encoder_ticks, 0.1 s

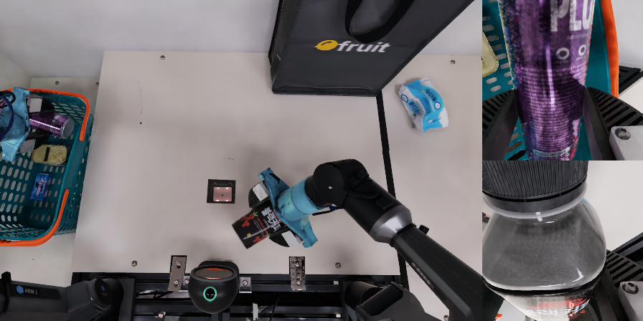R joints 30 86 -51 29 59 72, 168 -65 228, -17 38 -91, -83 -55 -8, 64. L joints 34 109 -71 -30 36 -15, 404 478 192, 49 -1 -87, 83 -31 46, 57. Camera 126 -8 860, 26 -1 -96, 1 -100 1
2386,3025,1472,2373,2721,2872,64,2431,3282,1242,1707,2455,1877,57

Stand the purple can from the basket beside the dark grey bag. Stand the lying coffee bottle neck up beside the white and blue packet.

2358,2991,1447,2336,2759,2895,23,2415,3208,1251,1710,2457,1872,16
